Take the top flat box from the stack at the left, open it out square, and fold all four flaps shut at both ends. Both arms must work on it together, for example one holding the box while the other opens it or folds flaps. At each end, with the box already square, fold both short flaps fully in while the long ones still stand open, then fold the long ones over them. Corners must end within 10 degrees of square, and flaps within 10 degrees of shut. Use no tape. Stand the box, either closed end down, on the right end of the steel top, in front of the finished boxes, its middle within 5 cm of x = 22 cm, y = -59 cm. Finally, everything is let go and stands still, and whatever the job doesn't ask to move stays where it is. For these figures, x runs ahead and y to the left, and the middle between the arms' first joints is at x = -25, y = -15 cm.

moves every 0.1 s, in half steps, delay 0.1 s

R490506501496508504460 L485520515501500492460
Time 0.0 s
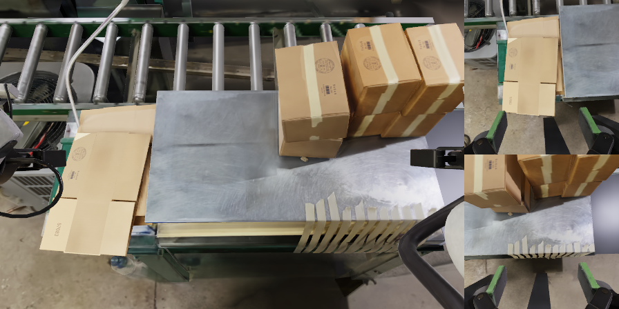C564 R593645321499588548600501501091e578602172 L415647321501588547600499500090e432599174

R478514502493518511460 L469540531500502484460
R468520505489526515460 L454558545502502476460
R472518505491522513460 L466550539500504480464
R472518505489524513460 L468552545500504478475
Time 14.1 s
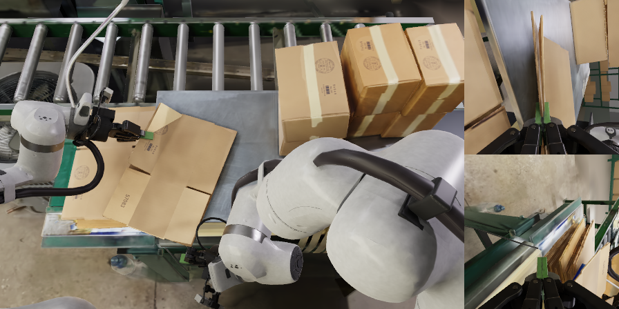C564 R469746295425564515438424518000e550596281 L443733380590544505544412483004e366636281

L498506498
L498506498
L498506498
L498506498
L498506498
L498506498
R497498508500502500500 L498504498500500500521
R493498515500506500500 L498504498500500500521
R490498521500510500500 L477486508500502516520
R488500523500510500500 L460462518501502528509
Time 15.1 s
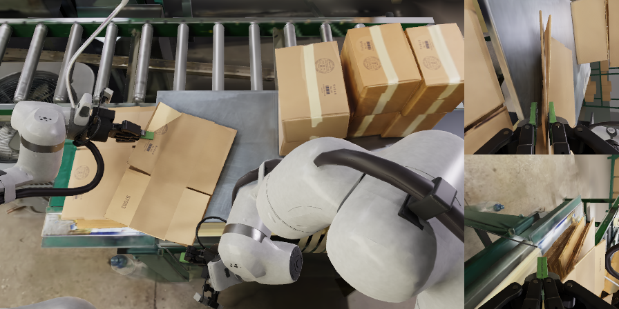C564 R468745296425564517439423519000e550596281 L442734381589544505545412483026e367635281

R490502519500508500500 L458454518499502530500
R491502511e485502491 L467436529500504538500
R494504505e485500489 L478426538498506542500
R496502500 L486428540498506540500
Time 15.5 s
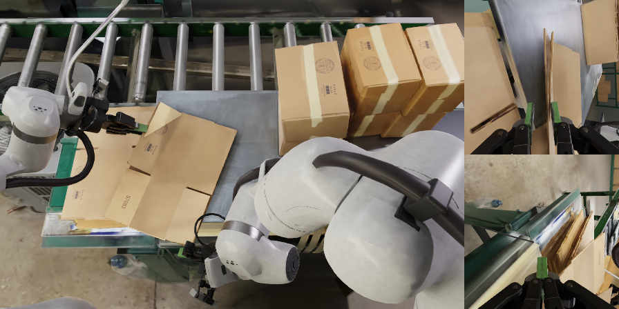C564 R467745299426564520439423521000e549596281 L436729387582557505557420481026e371629283

R496500498 L514438541498506542500
R496498500 L538452539496506543500
R498498502 L548466536496504541500
L560480536498504540540
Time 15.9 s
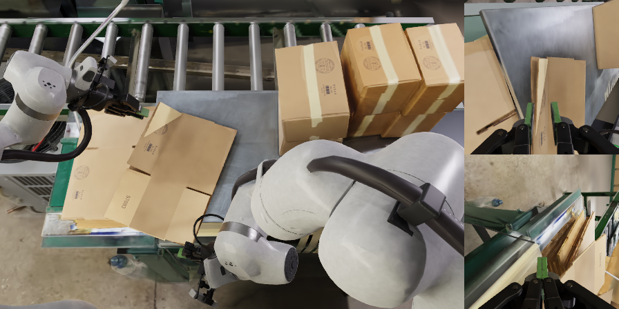C564 R467746299426564520439423521000e548596280 L441721395570571502570432479026e381620288

Re491494487 L564488536498502540540
Re489494485 L568492534498502540540e588466536
R498496496 L569498532500502540540e588474534
R498494496 L569502532500500540540
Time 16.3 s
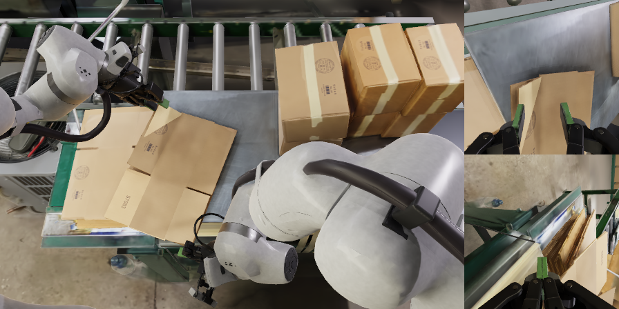C564 R467746299426564520439424522000e547596279 L454722401556583500581446477060e394617295

R500492500 L569506530502500538530
R504492502 L544500522501500530520
R504494502 L546504518503500528510
R504496500 L546508516501500530500e554504519
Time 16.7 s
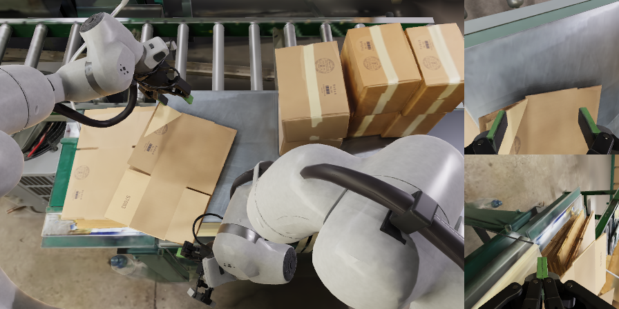C564 R466746299426564520440423522000e546596278 L466725404542591499588459475090e406618301

R506498495e493494487 L556516515501500534500e556514523
R506500495e491494485 L543508512500498526500
R503500494 L551518505498500526500
R499498494 L550526501499500528500
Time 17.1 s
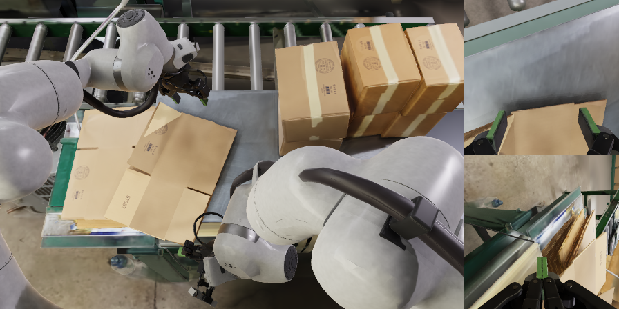C564 R467746299426565519439424522000e546596277 L475728406527596501593474473090e414620305

L554532499497500532500e555536525
L566532494497502536500e549552529
R502502504 L569534491498500538500
L558526494499500530500
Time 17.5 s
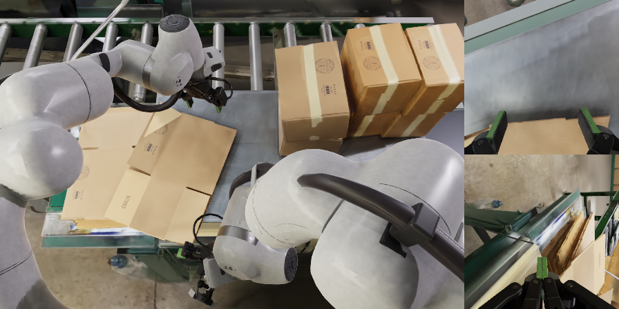C564 R467745299426564520439423522000e545595276 L484735404507600501595493470090e422626308

L546528498498498516500
Re491498491 L542530496497498506500
Re489498489 L531526487
L526518477
